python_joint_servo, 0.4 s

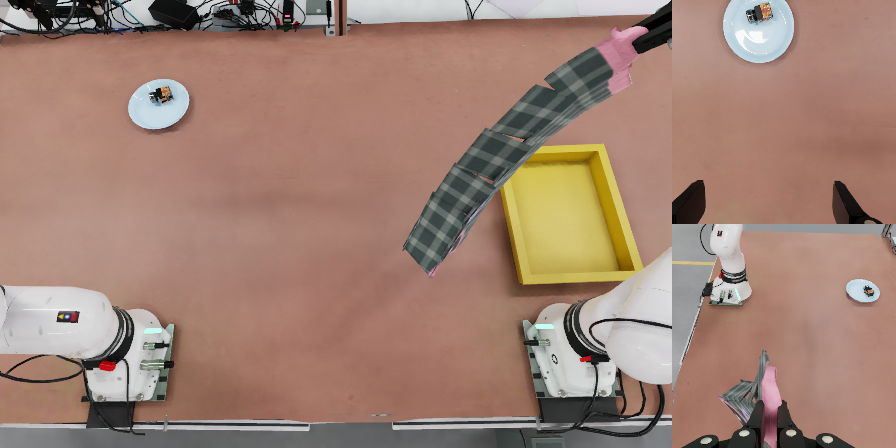R joints 47 -49 -17 -110 22 88 -53, 237 -319 698, -1 68 -74, 100 3 2, 12. L joints -2 -5 -4 -94 1 85 -9, 507 482 484, -5 1 -100, 6 -100 -1, 89. Camera -97 5 1028, 36 1 -93, -1 -100 -2
right.servo_j([0.819, -0.858, -0.297, -1.912, 0.377, 1.531, -0.930])
right.gripper.move(0.012)
left.servo_j([-0.031, -0.087, -0.076, -1.637, 0.011, 1.491, -0.165])
left.gripper.move(0.089)

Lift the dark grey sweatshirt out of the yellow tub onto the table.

right.servo_j([0.815, -0.812, -0.295, -1.875, 0.378, 1.522, -0.913])
right.gripper.move(0.000)
